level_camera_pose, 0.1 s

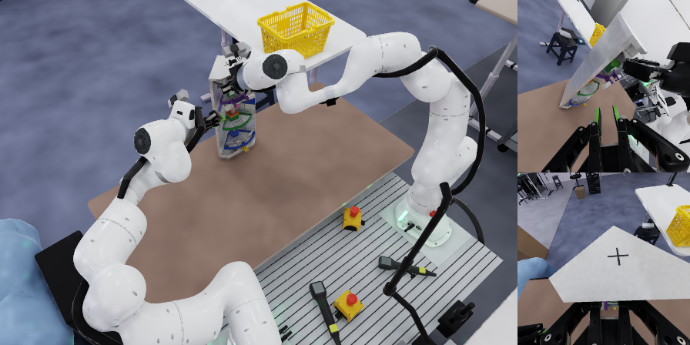R -103 831 1063, -44 65 62, 81 -1 58, 30. L -139 872 929, 51 46 72, 69 -73 -2, 30. Camera 1171, 0 78 63, 100 0 0
R474708516456565562581499558030 L465718482551546572569427498030

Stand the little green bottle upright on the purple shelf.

R473708517456564563581498558000 L465718482551546572568427498030
